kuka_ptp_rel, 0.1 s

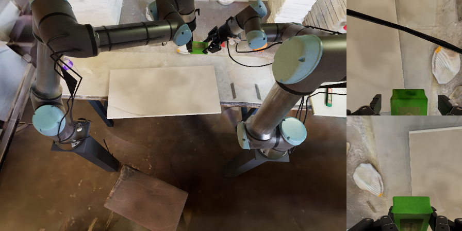R joints 95 -82 118 -129 -50 -85, 464 -159 164, -1 64 -77, -100 -1 0, 54. L joints 30 -58 74 -114 -95 30, 464 -85 176, 0 -17 -98, 100 0 0, 88. Camera -311 -25 1015, 41 1 -91, 4 -100 1

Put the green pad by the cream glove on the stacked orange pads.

R: PTP_REL {A1 -0.21, A2 -0.16, A3 0.01, A4 0.33, A5 0.01, A6 -0.28}
R: GRIP(14.4)
L: PTP_REL {A1 0.02, A2 -0.12, A3 -0.08, A4 0.19, A5 0.00, A6 0.02}
